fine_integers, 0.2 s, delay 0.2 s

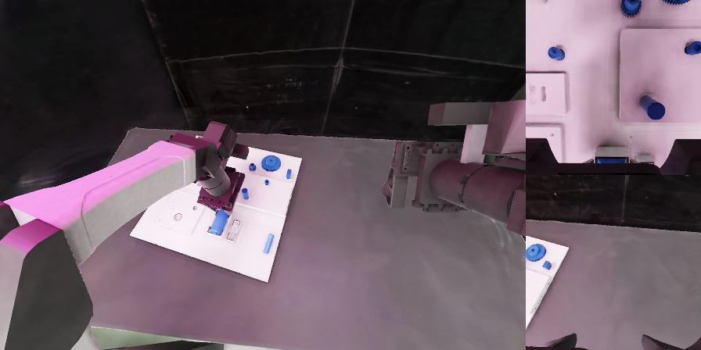R 330 -247 215, 73 1 -69, 1 -100 0, 74. L 366 128 44, 24 -5 -97, -27 -96 -1, 40. Camera 117 -6 566, 57 5 -82, 4 -100 -3
32983,-24689,21475,-28799,-212,-12412,7400,36582,12815,4367,30689,-4167,3788,3981

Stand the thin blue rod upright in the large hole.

32977,-24689,21453,-28804,-211,-12400,7400,34519,13465,4181,30881,-4194,2594,3978
